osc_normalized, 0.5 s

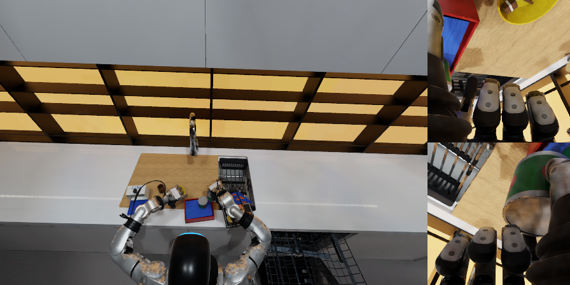R 366 -57 151, 11 6 -99, -88 -45 -13, 53, tips -10 -63 143, -10 -130 145, 3 -82 91, 19 -84 92, 32 -91 84. L 343 118 117, 12 -13 -99, 69 -70 17, 65, tips -10 63 141, -9 144 141, 6 89 85, 19 95 85, 32 100 78. Camera -66 -42 963, 71 -1 -71, 1 -100 3

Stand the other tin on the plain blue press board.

[-0.409, 0.208, 0.002, 0.012, 0.004, 0.542, 0.07, 0.000, 0.000, 0.000, 0.000, 0.000, 0.000, 0.000, 0.000, 0.000, 0.000, 0.000, 0.000, 0.000, 0.000, 0.000, 0.000, 0.000, 0.000, 0.000, 0.000, 0.000, -0.67, 0.000, 0.000, 0.000, 0.000, 0.000, 0.000, 0.000, 0.000, 0.000, 0.000, 0.000, 0.000, 0.000, 0.000, 0.000]
